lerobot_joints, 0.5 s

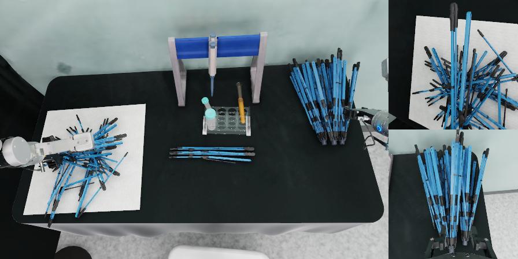R joints 40 69 -41 -98 101 46 -35, 531 -396 182, 64 -2 -77, -5 -100 -2, 40. L joints -122 92 131 -106 -2 31 -54, 416 464 167, 39 10 -92, -89 -23 -40, 21. Camera 152 -11 876, 42 10 -90, 3 -100 -9
{"right_j1.pos": 39.9, "right_j2.pos": 69.1, "right_j3.pos": -41.4, "right_j4.pos": -97.7, "right_j5.pos": 100.7, "right_j6.pos": 45.6, "right_j7.pos": -34.8, "right_grip.pos": 57, "left_j1.pos": -121.5, "left_j2.pos": 91.7, "left_j3.pos": 130.8, "left_j4.pos": -105.5, "left_j5.pos": -2.5, "left_j6.pos": 31.0, "left_j7.pos": -54.5, "left_grip.pos": 30}

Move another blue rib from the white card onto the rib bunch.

{"right_j1.pos": 39.9, "right_j2.pos": 69.1, "right_j3.pos": -41.4, "right_j4.pos": -97.7, "right_j5.pos": 100.7, "right_j6.pos": 45.6, "right_j7.pos": -34.8, "right_grip.pos": 57, "left_j1.pos": -119.7, "left_j2.pos": 91.9, "left_j3.pos": 128.6, "left_j4.pos": -105.6, "left_j5.pos": -2.1, "left_j6.pos": 31.0, "left_j7.pos": -54.8, "left_grip.pos": 0}
